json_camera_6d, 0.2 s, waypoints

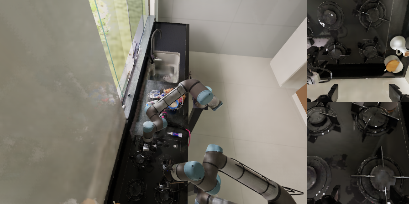R -50 420 1239, -5 82 58, -99 -12 9, 88. L 33 420 875, -48 42 77, -17 81 -56, 88. Camera 1640, 0 -57 -82
{"right": {"position": [-0.050, 0.420, 1.239], "rotation": [-0.147, 0.565, -0.812, -0.988, -0.124, 0.093], "gripper": 0.088}, "left": {"position": [0.033, 0.420, 0.875], "rotation": [0.859, 0.399, 0.321, -0.171, 0.813, -0.556], "gripper": 0.088}}

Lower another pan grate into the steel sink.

{"right": {"position": [-0.053, 0.432, 1.245], "rotation": [-0.131, 0.565, -0.815, -0.990, -0.116, 0.079], "gripper": 0.088}, "left": {"position": [0.033, 0.420, 0.875], "rotation": [0.859, 0.399, 0.321, -0.171, 0.813, -0.556], "gripper": 0.088}}
